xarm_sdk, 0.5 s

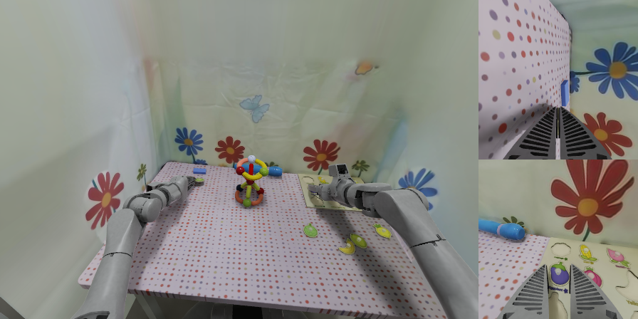R 526 -307 37, 81 8 -58, 10 -100 0, 41. L 577 236 30, 89 -21 -41, 39 -9 91, 3. Base. Camera -116 25 587, 84 0 -54, 0 -100 0
right.set_servo_cartesian([525.9, -306.6, 37.3, 179.5, -54.9, 6.0])
right.set_gripper_position(293)
left.set_servo_cartesian([577.4, 236.4, 30.2, 113.9, 0.1, 76.5])
left.set_gripper_position(18)
base.move(0.0, 0.0, 0.0)

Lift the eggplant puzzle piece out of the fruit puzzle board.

right.set_servo_cartesian([532.1, -305.1, 29.0, 179.7, -54.9, 5.8])
right.set_gripper_position(179)
left.set_servo_cartesian([577.4, 236.7, 22.6, 113.9, 0.1, 76.5])
left.set_gripper_position(0)
base.move(-0.2, 0.0, 0.0)
